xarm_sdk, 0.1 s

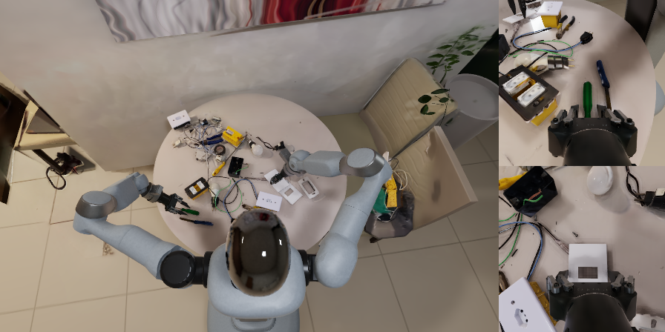R 511 -131 24, 14 26 -96, 58 -80 -13, 79. L 347 329 14, -17 -65 -74, -97 26 0, 38. Camera -115 18 1378, 46 0 -89, -1 -100 0
right.set_servo_cartesian([510.6, -131.4, 23.7, -172.2, -15.4, 34.1])
right.set_gripper_position(661)
left.set_servo_cartesian([347.0, 328.7, 14.1, 179.7, -42.0, -104.6])
left.set_gripper_position(313)

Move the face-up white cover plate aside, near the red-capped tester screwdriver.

right.set_servo_cartesian([548.5, -127.9, 44.4, -175.2, -16.0, 38.9])
right.set_gripper_position(324)
left.set_servo_cartesian([347.0, 328.8, 14.1, 179.6, -42.0, -104.5])
